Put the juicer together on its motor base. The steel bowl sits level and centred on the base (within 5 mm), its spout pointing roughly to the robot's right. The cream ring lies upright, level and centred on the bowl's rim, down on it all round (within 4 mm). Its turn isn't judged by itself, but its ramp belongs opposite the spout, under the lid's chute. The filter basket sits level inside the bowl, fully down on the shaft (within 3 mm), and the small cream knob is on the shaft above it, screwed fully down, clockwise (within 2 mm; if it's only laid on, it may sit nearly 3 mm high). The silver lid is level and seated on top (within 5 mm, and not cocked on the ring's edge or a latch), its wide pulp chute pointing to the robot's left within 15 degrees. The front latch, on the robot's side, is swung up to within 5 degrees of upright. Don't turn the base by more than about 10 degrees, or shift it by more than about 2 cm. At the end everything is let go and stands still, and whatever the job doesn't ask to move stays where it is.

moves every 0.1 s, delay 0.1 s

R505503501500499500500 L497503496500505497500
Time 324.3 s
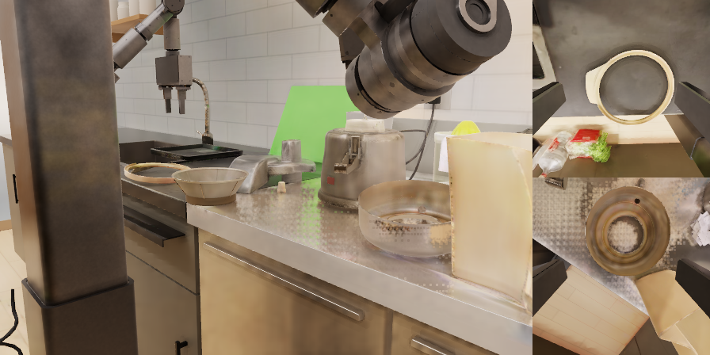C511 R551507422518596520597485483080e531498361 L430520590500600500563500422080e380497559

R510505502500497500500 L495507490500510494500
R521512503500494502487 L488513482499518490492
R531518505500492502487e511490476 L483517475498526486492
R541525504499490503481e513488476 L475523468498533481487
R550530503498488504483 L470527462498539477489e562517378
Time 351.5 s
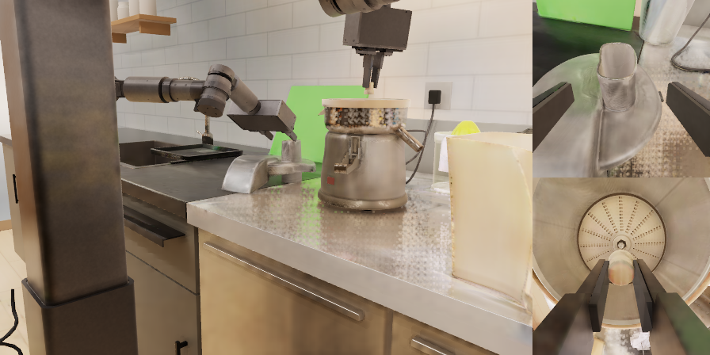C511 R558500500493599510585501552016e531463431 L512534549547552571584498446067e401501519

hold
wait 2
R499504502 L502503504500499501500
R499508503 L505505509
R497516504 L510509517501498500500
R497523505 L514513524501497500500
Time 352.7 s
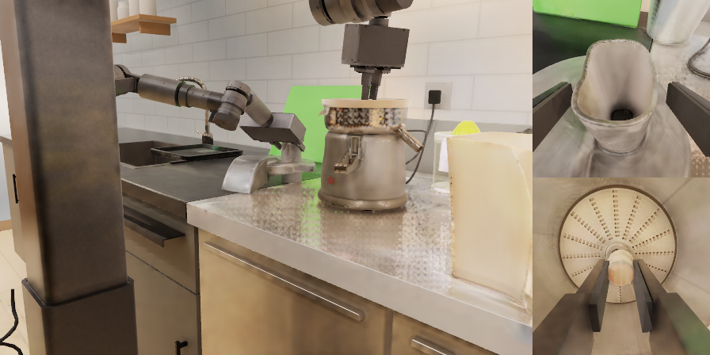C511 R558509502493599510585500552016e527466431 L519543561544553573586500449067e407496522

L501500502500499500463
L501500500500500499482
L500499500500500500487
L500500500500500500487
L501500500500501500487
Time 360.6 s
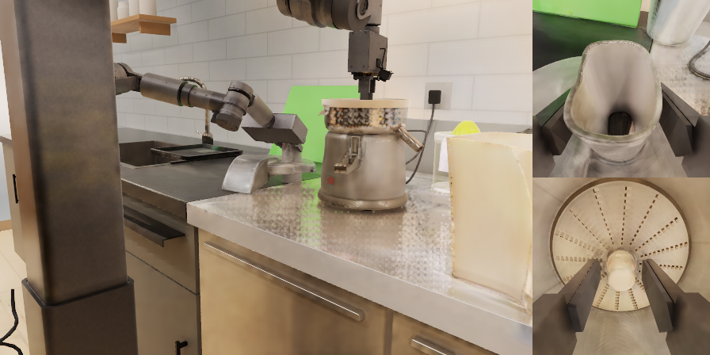C511 R557513502499600500453500412030e515463440 L519543561544554572586499449044e408495523

R500482499499478500500 L500474499500501500490
R501474500500467499500 L501460498500503499490
R503467499502460498500 L504448496500512499490
R504464496503454498500 L506440493500520499490
R509472483510456491495 L505436493500523498490
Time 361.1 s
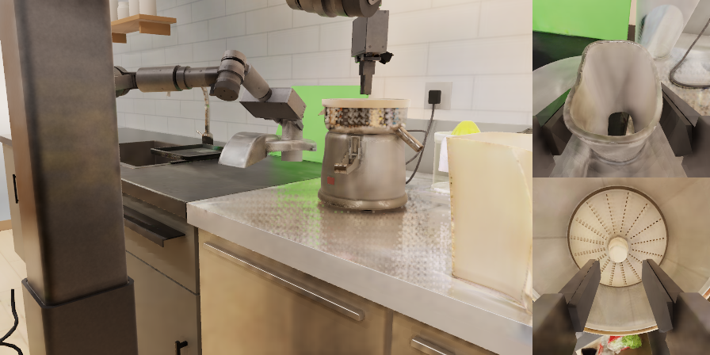C511 R556502501499600501511501401030e518462438 L520525560552555566579500438044e405497528

R512480471519460487495 L505435493501525498490
R514492458526463485491e512569437 L508434488501527498490
R518499449530466484492e511571420 L510436484501528498490
R520503443529468484491 L516441474501529498490
R519502442530468485493 L521449465501531498490
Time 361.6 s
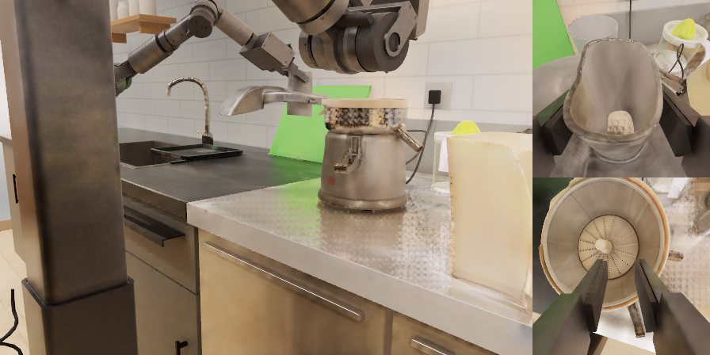C511 R562491485508587549580523445017e523486414 L525493549578554530536499407044e401493546

R517503442530467485493 L526462456500530498490
R517505442529468486494 L528474452501528498490e519474513
R516503449525473489500 L529484447501527499490e522477503
R514503457520478491500 L531489444500525499490
R510501471514484494494 L531491444500524499490
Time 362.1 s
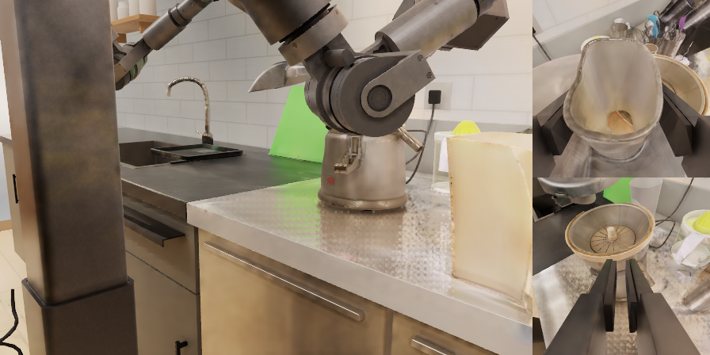C511 R569489459484547587599508514006e522502379 L539480522583553482480498402044e410479557

R507501481509490497494 L530491445500524499490
R503500491505495498500 L525493455500520499490
R501500498 L521494463500516500490
L515504475501511500490
L509514485500506500490
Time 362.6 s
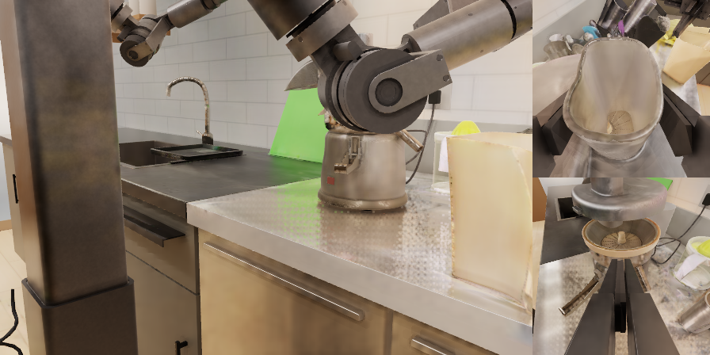C511 R571489453474537589596500528000e524501374 L552479497571552452445499417044e423464554

L503517494
L501514498
L500507499
hold
hold
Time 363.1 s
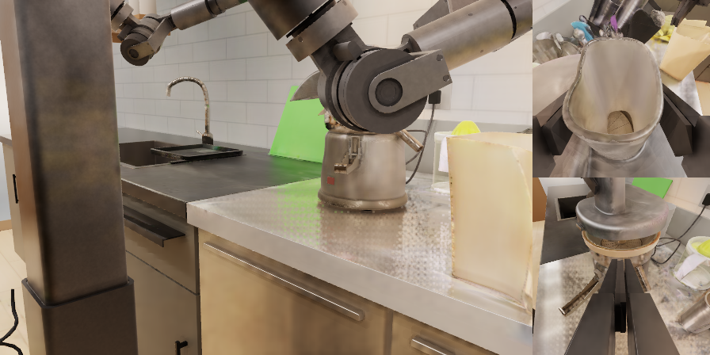C511 R571489453474537589596500528000e524501374 L553485495569552450442499419044e425464552

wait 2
L500502500
L499505501500501500490
L498508501
L499509502
L499510501
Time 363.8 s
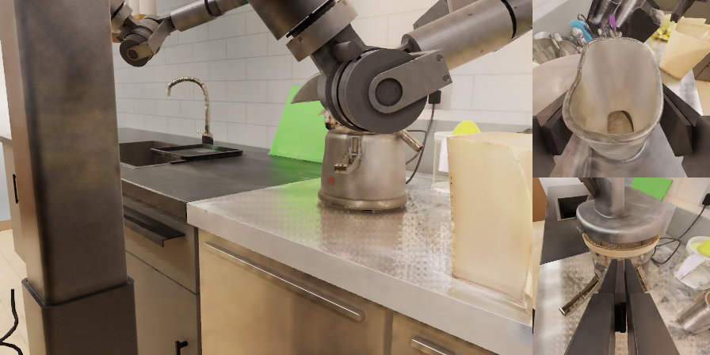C511 R571489453474537589596500528000e524501374 L553487495569552449441499419044e424465552

L500510501
L500510501
L500510500
L500509500
L499508500
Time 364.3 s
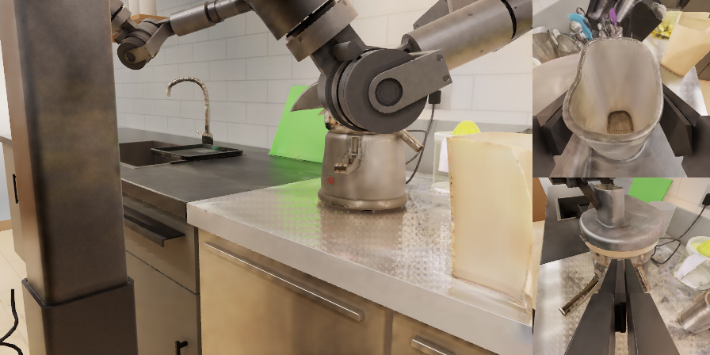C511 R571489453474537589596500528000e524501374 L553492496569552449441499419044e423467551

L500506500
L500506500
L500504500
hold
hold
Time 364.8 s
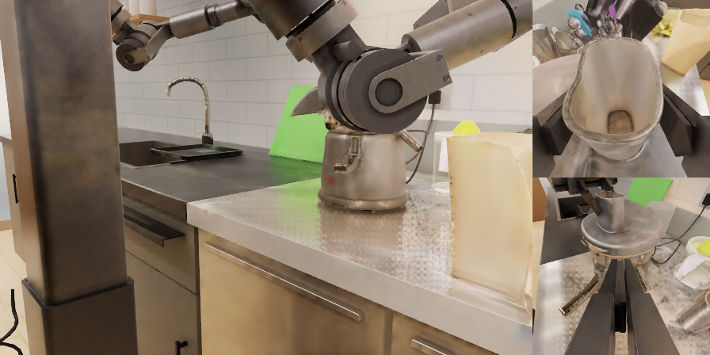C511 R571489453474537589596500528000e523502373 L553494495569552449441499419044e423468550

hold
R496505498499501500500 L501500499
R492509495498502500500 L501500498
R482520489497503500500 L501500498
R473528484496505499500
R463539478494507500500 L500500499499501500527
R456547474492508500500 L500500500499501500527
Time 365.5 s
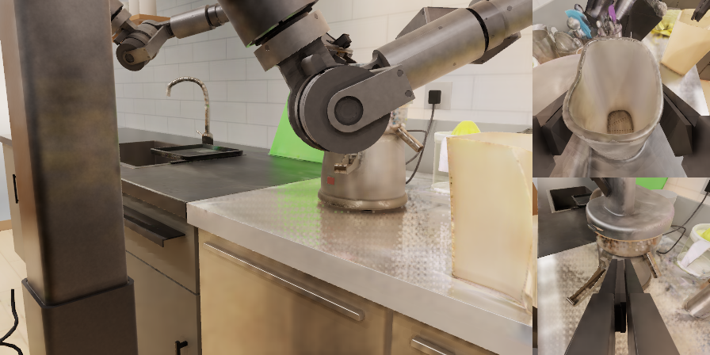C511 R563497447480542589598499522000e512507367 L553494494568551448440499420051e423468550

R456554477492508500500 L497497504500500501513
R457557481492508501500 L492495506
R462560490493507501500 L483487513
R466561497493506501500 L475483520
R473553511495505502500 L465480529
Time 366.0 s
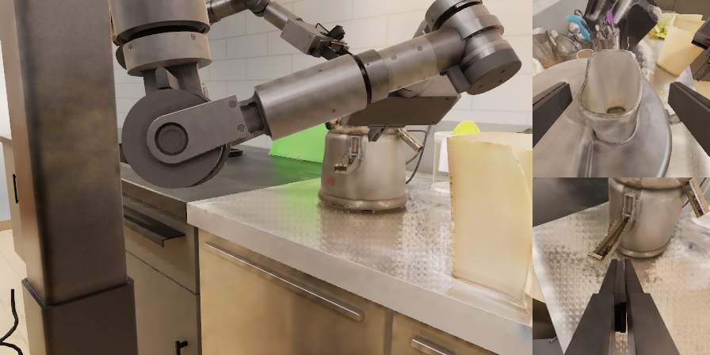C511 R544525439495554584600499506000e479514357 L548488497568551447440498420070e420468555

R480544521497503501500 L458481536
R488532529 L455486541e462516529
R494524533 L454492543e460517525
R497513525 L461494536
R497501517 L468496531
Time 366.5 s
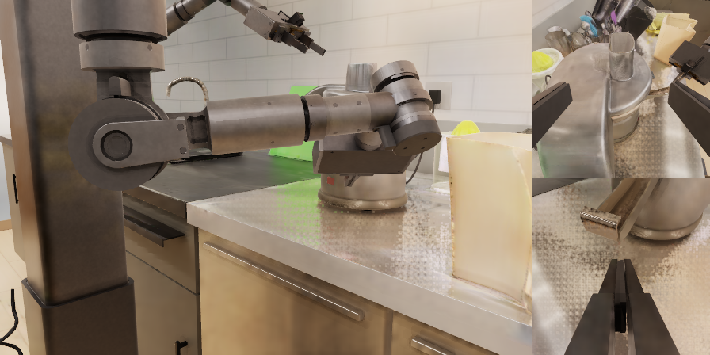C511 R538545450498558581600500502000e465513362 L527480516568551448440499420070e404473570

R499486508 L479498521
R499473503 L487499513
R501465502 L493501506
R503461504 L498501502
R506461510
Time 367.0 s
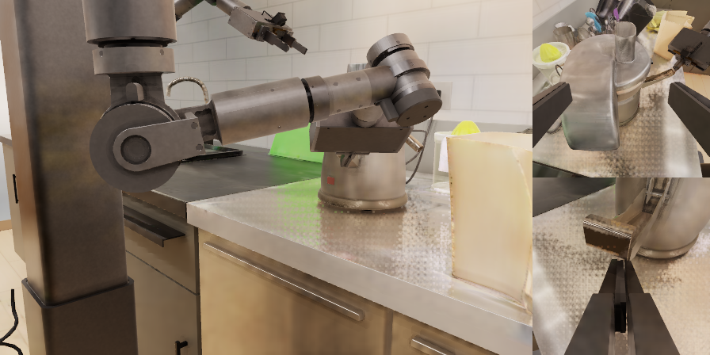C511 R537533454497558582600502502000e468514366 L519478524569551448440499420070e396474576

R508462515
R510467521
R512472524
R511478523
R510483521
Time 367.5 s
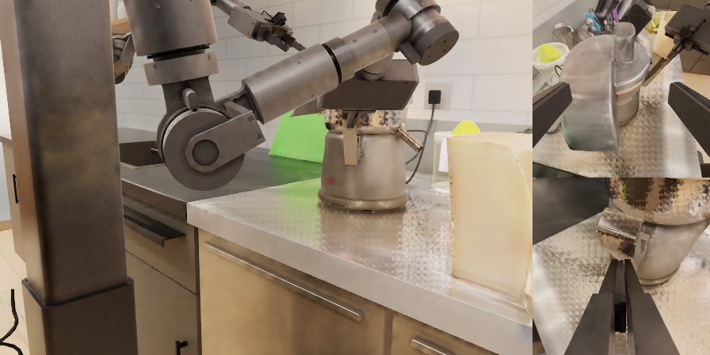C511 R541517463498558582600501502000e480514375 L518478524568551448440499420070e395474576

R507490517
R506493514
R504494511
R504495509
R502498505
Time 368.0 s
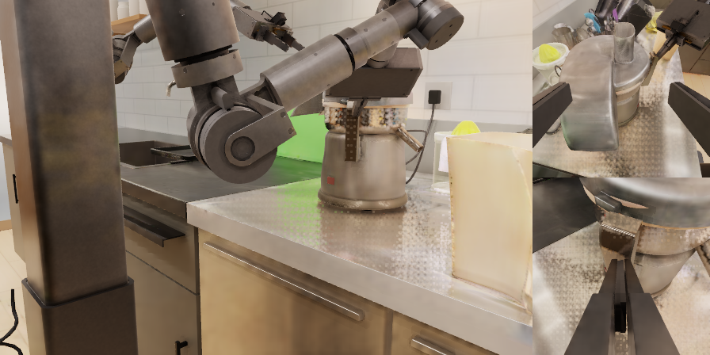C511 R545513470498558582600500502000e486513381 L518478524568551448440499420070e395474576

hold
R500496494500500500514
R500491488500500500508
R501484480502500500515
R502478471503501500515
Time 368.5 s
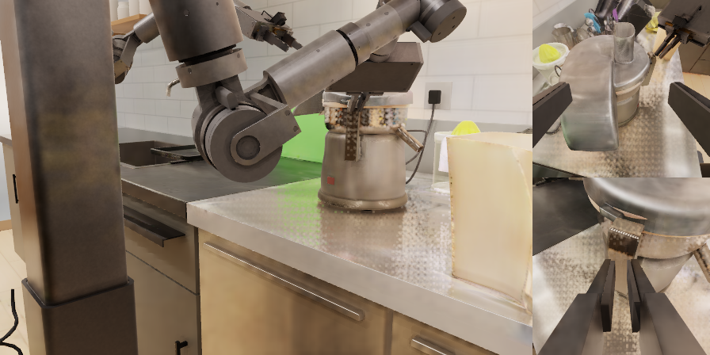C511 R544509468497557582600500503013e487512381 L518478524568551448440499420070e395474576

R502478472504501500522e508501482
R503480475504500500518e507501482
R503482475504500500523
R503481476505501500519
R502485481504501500515
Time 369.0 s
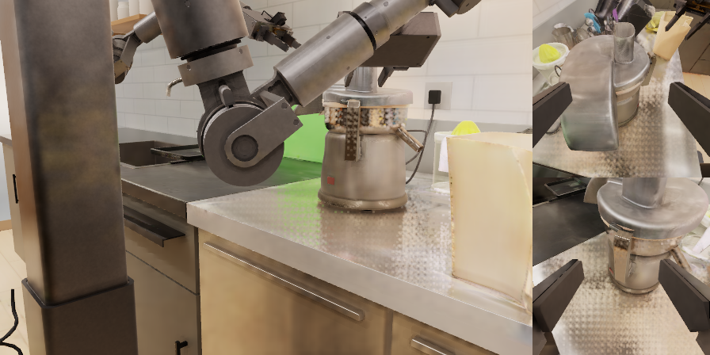C511 R545497455497550587600500503057e491513374 L518478524568551448440499420070e395474576

R502489485503500500510
R501494492
R501499498
hold
hold
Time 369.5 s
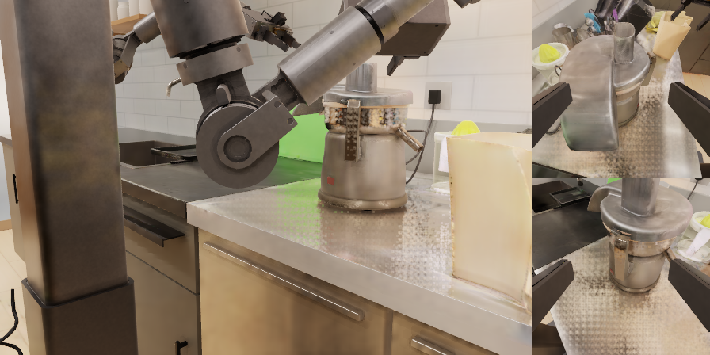C511 R545493449497547588600500503069e492513372 L518478524568551448440499420070e395474576

hold
hold
hold
hold
hold
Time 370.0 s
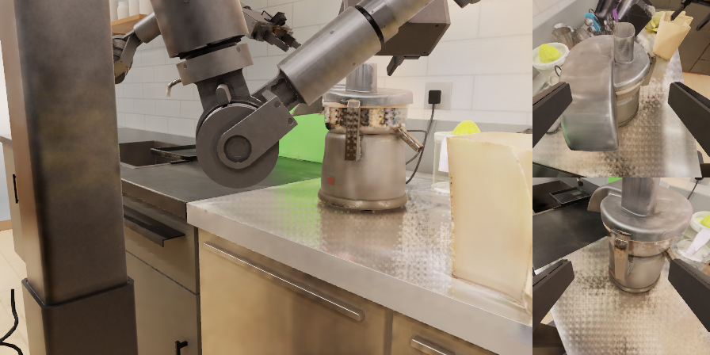C511 R545493449497547588600501503069e492513372 L518478524568551448440499420070e395474576

hold
hold
hold
hold
hold
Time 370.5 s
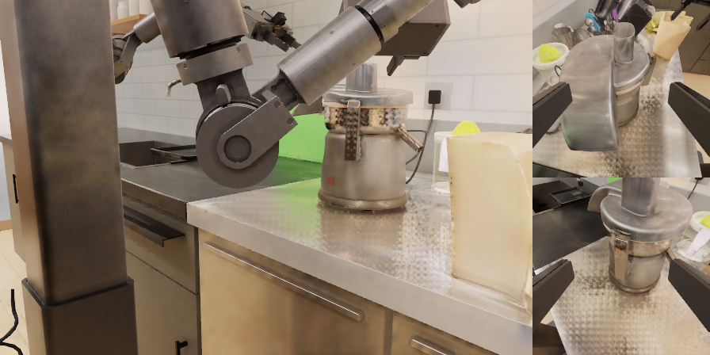C511 R545494449497547588600501503069e492513372 L518478524568551448440499420070e395474576

done
